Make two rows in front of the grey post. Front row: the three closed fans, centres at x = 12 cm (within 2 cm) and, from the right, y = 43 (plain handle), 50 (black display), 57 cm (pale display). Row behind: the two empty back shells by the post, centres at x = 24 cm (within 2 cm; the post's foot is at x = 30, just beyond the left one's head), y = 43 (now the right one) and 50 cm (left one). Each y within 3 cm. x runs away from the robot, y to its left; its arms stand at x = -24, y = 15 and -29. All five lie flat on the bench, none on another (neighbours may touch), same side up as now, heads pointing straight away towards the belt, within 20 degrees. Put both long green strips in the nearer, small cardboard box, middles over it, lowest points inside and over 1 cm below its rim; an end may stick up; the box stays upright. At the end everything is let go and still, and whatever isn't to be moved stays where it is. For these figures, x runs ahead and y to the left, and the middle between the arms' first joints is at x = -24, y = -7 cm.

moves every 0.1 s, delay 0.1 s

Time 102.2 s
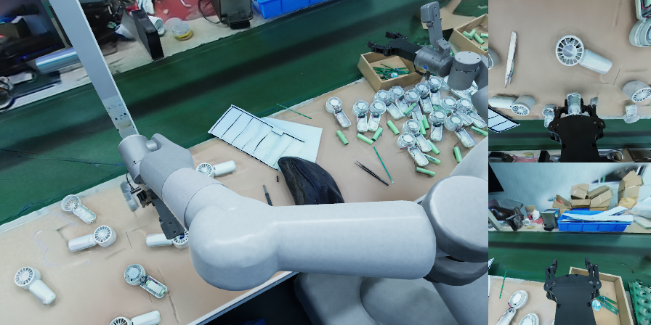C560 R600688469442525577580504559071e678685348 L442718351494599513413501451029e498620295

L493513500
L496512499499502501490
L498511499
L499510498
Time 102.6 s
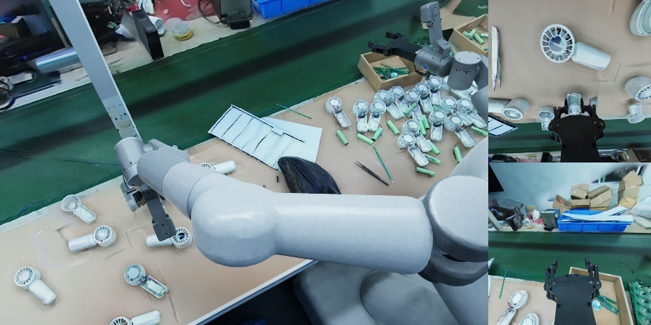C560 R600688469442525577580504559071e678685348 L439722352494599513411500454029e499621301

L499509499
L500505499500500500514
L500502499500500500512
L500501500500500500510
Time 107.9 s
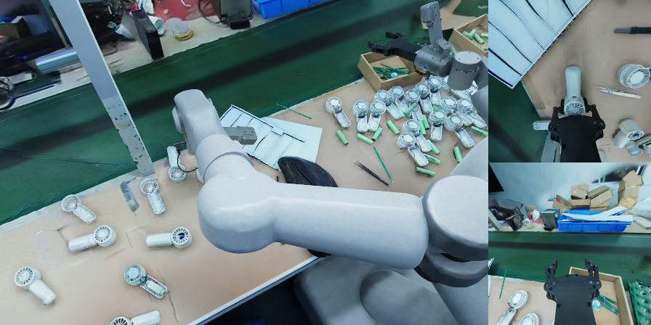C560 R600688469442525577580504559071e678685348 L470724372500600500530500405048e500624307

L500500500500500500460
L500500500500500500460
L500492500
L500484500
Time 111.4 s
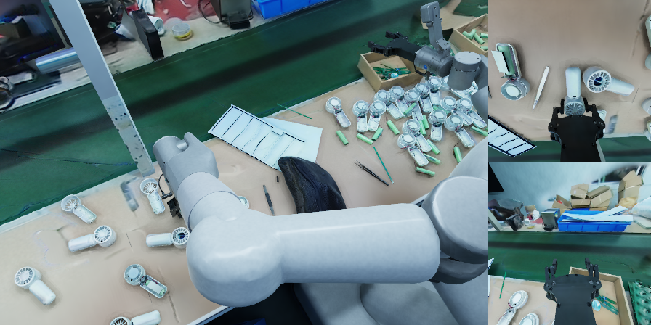C560 R600688469442525577580504559071e678685348 L462723345500600500411500455052e498617289

L502502499
L502501499
L501501499
hold
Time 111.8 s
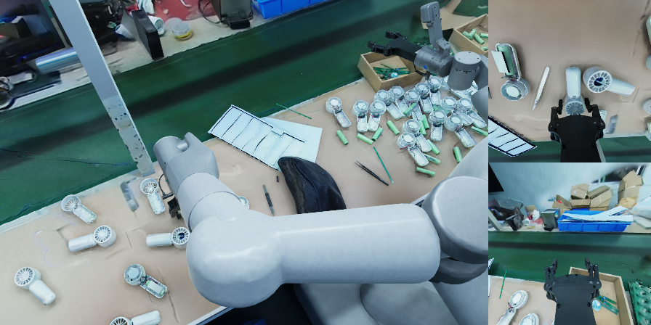C560 R600688469442525577580504559071e678685348 L462723345500600500411500455058e498617289

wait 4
L500493500
L500486500
L499471500500499500500
L498460500501498500500
L490469490502486501500
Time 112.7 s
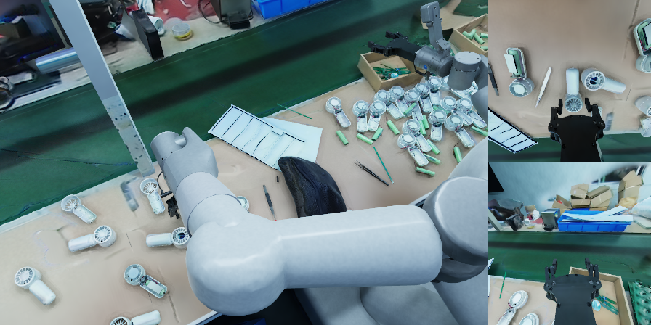C560 R600688469442525577580504559071e678685348 L463716344501600499411500454058e498615286

L483484478501475501500e502491483
L483497474500470500489e502492488
L483500478500467501488
L486502479499466501492
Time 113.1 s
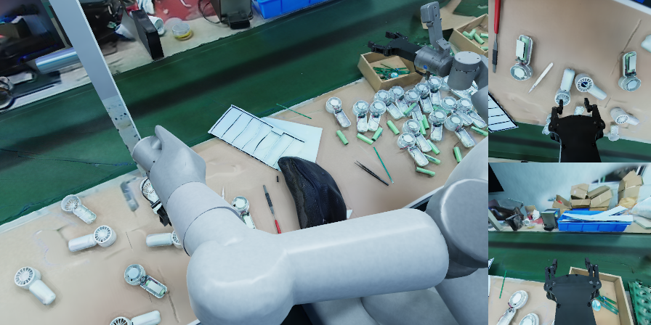C560 R600688469442525577580504559071e678685348 L457711336501600501434501425052e499612280

L486502480499467501500
L487502481500468500500
L487503481500468500500
L489503484499473501500
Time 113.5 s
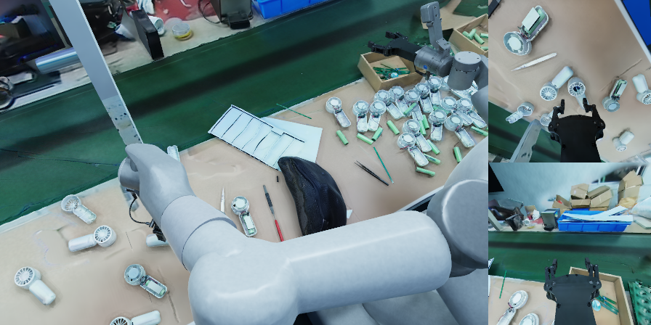C560 R600688469442525577580504559071e678685348 L453712329501600501471501404047e499612277

L492503486499478500500
L495502490500485500500
L496501492500490500500e501505494
L500500497500495500500
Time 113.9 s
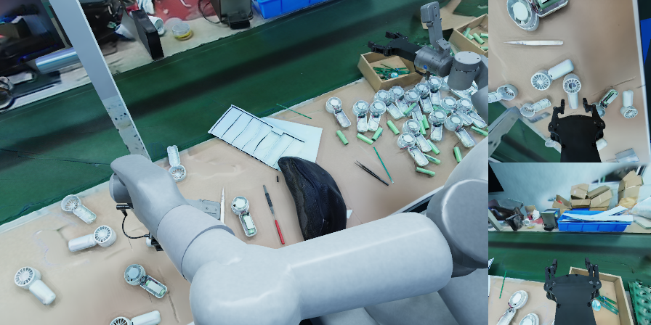C560 R600688469442525577580504559071e678685348 L449713324500600500505500400047e500613275

L500500499
hold
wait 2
L499504502
L499509503500502500500
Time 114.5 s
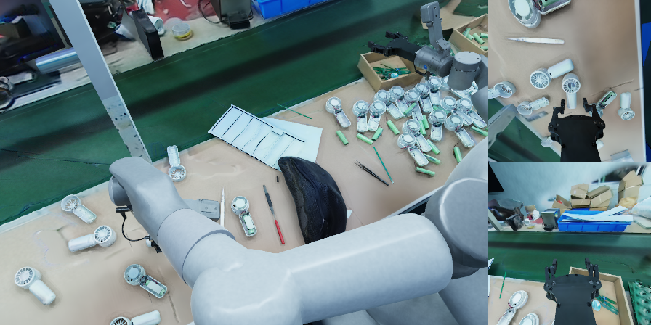C560 R600688469442525577580504559071e678685348 L449714323500600500509501400047e500614274

L499516503
L499522501
L500521500
L500517499
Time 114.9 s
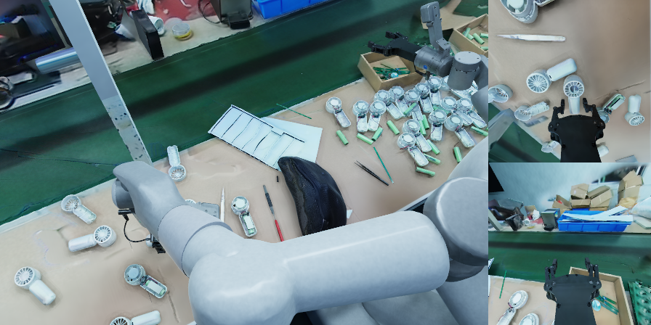C560 R600688469442525577580504559071e678685348 L448720324499600501507501400047e499615278

L500511499
L501508499
L501504500500501499460
L500501500500501499460
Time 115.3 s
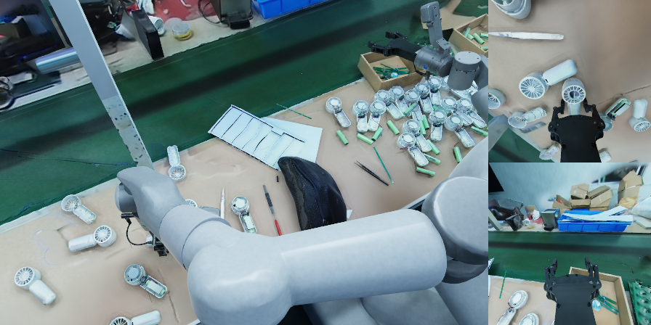C560 R600688469442525577580504559071e678685348 L448724324500600500507500400042e499616280

L500500501500500500465
L500500501500500500471
L501500501500500500471
L501500501500500500471
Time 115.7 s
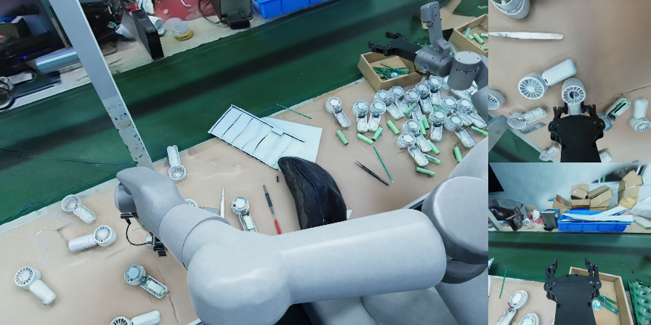C560 R600688469442525577580504559071e678685348 L448724324500600500506500400030e499616281

L500492501
L500484501
L499480501
L500480503
L500488503
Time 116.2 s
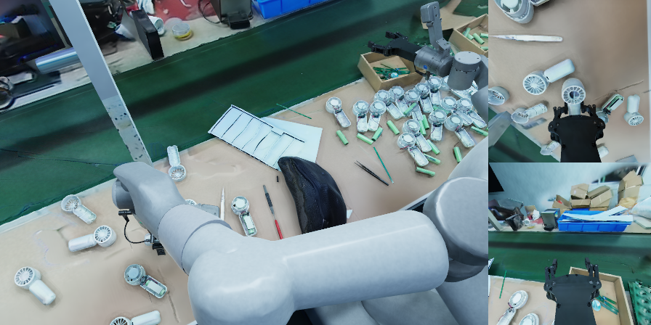C560 R600688469442525577580504559071e678685348 L448719323500600499506499400030e499615278

L499495503
hold
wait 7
L501494499500497500490
L502488497500495500490
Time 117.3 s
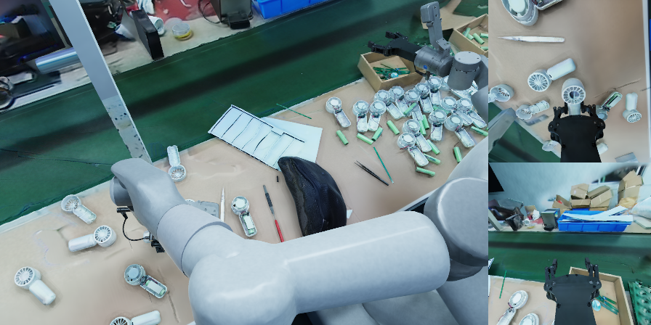C560 R600688469442525577580504559071e678685348 L448717324500600500507500400030e499614276

L506489493501484502490
L509494488502474504490
L514498483503467503490
L516499482504464503490
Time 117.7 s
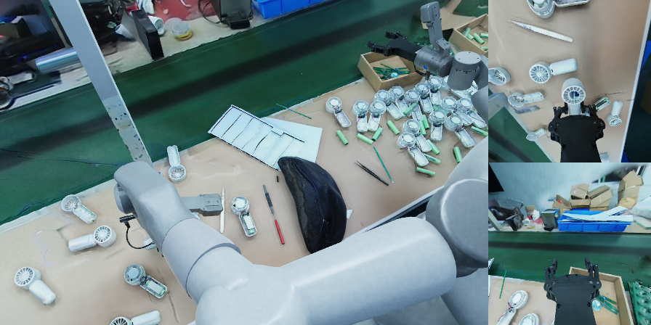C560 R600688469442525577580504559071e678685348 L450713319496600501535502407030e502614267

L516499482504463503490
L515499484504462503490
L510499492504461501490
L506499500504461499490
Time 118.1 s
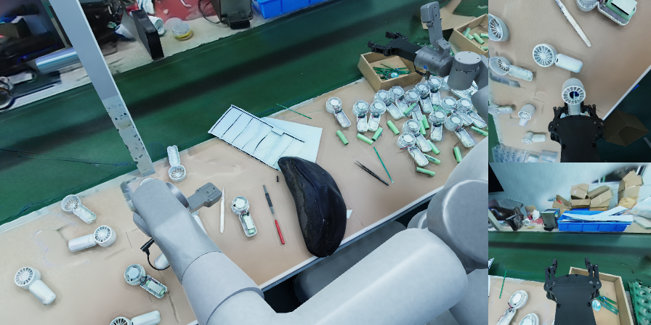C560 R600688469442525577580504559071e678685348 L456713312491600502580509441030e507616255

L498499511503462498490
L494500518502463496490
L490500521500465496490
L490501518499466496490
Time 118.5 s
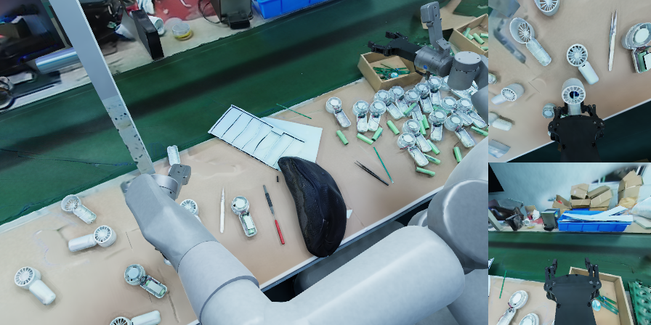C560 R600688469442525577580504559071e678685348 L456713317495600503600506495030e505615260

L491502516498470497490
L492502515498472497490
L495510511498479498490e494510521
L496518506498486499490e496512518
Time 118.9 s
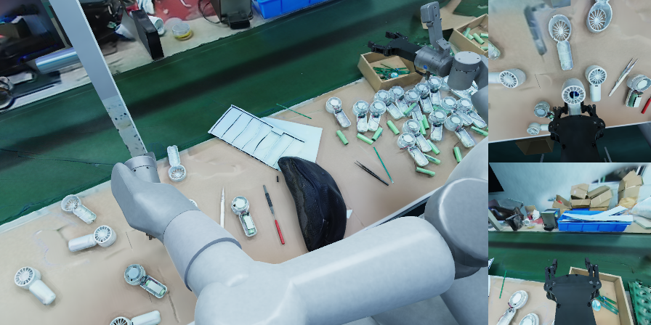C560 R600688469442525577580504559071e678685348 L453713325499600502593501537030e501614271

L500526500498493498490
L500526497
L501521497
L502516496
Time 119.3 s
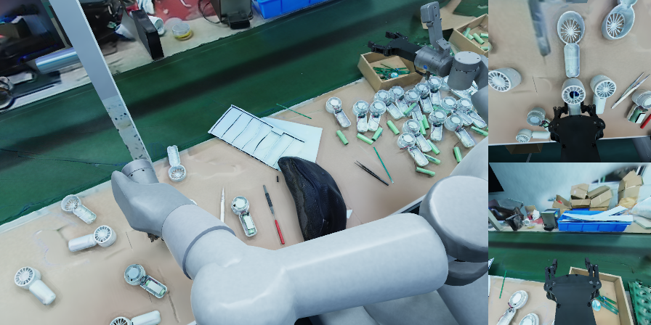C560 R600688469442525577580504559071e678685348 L452721326500600501589499546030e499618276

L501508497499501500514
L501504497499501500512
L501502498499500500510
L501502498
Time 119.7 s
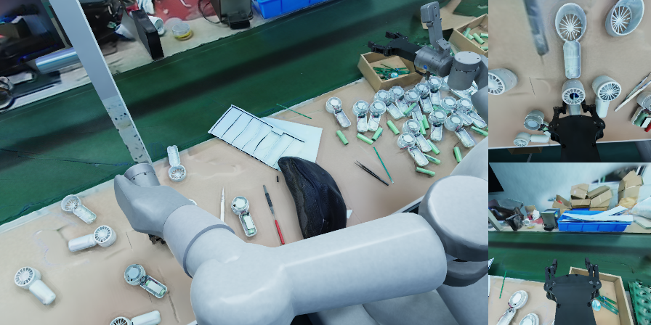C560 R600688469442525577580504559071e678685348 L452723326500600501589500546039e499619277

L501502498
L501502498
L501501499
hold
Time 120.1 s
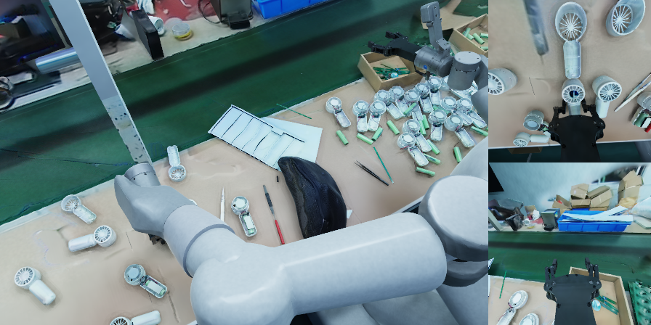C560 R600688469442525577580504559071e678685348 L452724326500600500589500546040e499619277

hold
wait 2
L500492500
L500483500
L501465505502500501500
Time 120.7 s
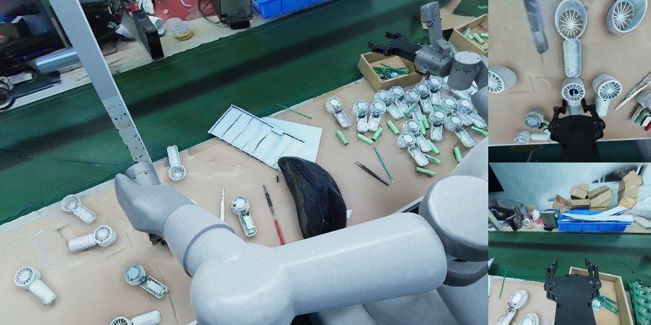C560 R600688469442525577580504559071e678685348 L453722325500600499589500546040e499618276

L503451509503500502500
L515461530509502509500
L528478548513503514500
L535492557513504514524
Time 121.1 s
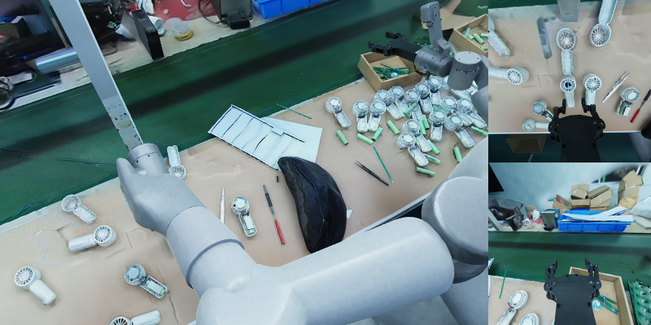C560 R600688469442525577580504559071e678685348 L456708332492600505589505545040e501616270

L532497561512503513524
L509506560505503503517
L487512559500503494500
L471512549497501492500
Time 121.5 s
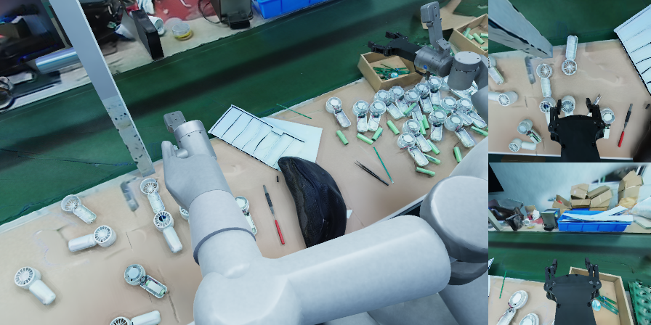C560 R600688469442525577580504559071e678685348 L463709356483597517590508542064e500617276

L470512537496500492500
L477509523497500494500
L484506515498500496500
L491503506
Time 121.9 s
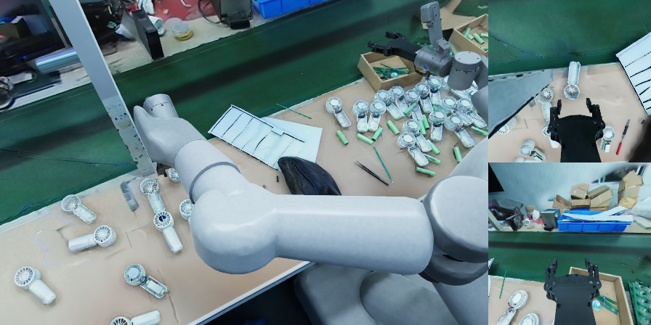C560 R600688469442525577580504559071e678685348 L453713370494599514591500541064e499619300

L496501502
hold
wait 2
L500505501500499500500
L501509501
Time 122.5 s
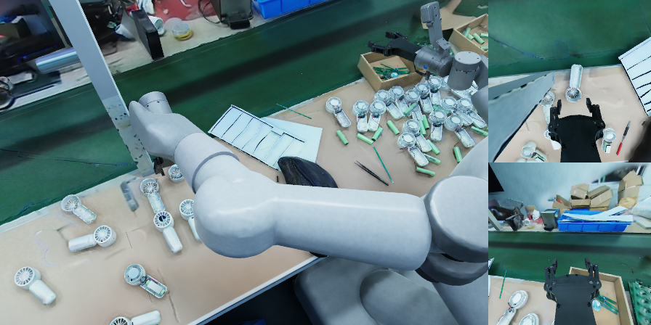C560 R600688469442525577580504559071e678685348 L452714371495599513591500541064e500620305

L502516503
L501521503
L501520502
L501516501
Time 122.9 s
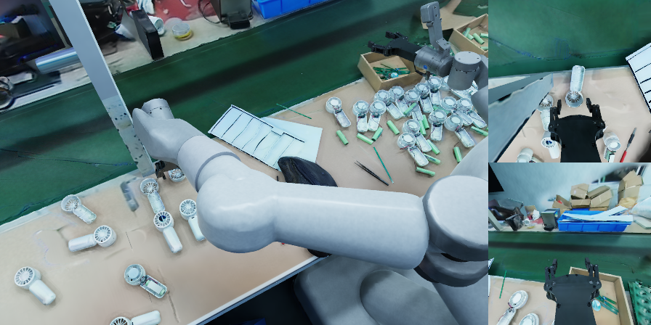C560 R600688469442525577580504559071e678685348 L452720371494599513591500542064e500623308

L500511501
L501508501
L501503501500500500460
L501501501500500500460e500496503
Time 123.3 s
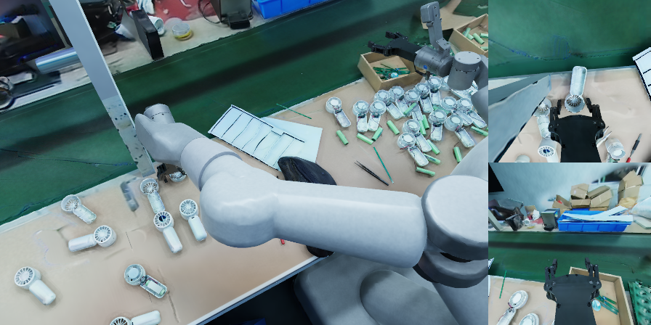C560 R600688469442525577580504559071e678685348 L452725371494599513591500542059e501625310

L500500501500500500460e500495503
L499499501500500501460
L500499501500500501460
L500499501500500500460
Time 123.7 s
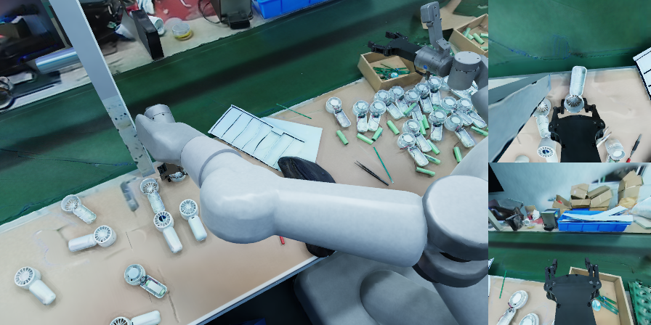C560 R600688469442525577580504559071e678685348 L452725371494599512591500542047e501625310

L501492500
L500484499
L500479500
L500480501
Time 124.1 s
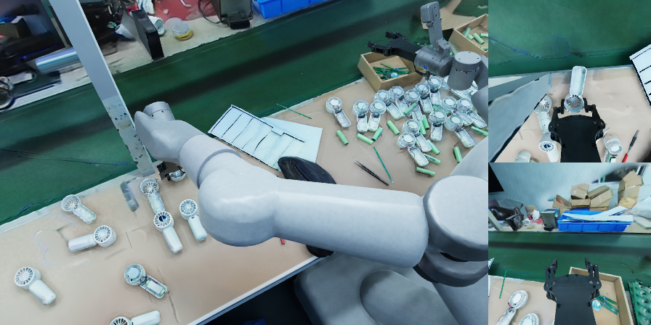C560 R600688469442525577580504559071e678685348 L452721371494599512591500542047e501623309

L500487502
L500494502
hold
hold
